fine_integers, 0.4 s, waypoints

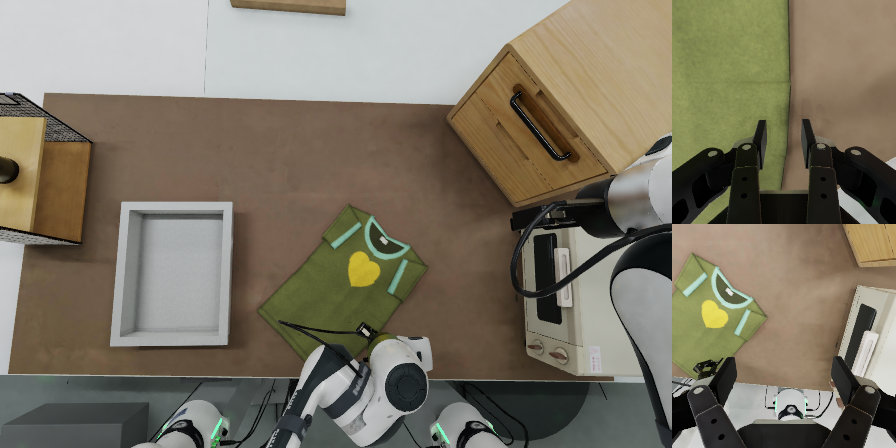R 548 -330 383, -2 4 -100, 7 -100 -4, 88. L 286 -112 36, -1 -2 -100, -63 -77 2, 33. Camera 478 23 897, 12 -3 -99, 1 -100 3
54806,-32965,38259,-30980,-1123,283,8758,28617,-11173,3589,29384,-10526,-8,3252

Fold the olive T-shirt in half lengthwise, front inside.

54805,-32967,38260,-30980,-1122,283,8760,29174,-11455,1806,29412,-10701,56,43
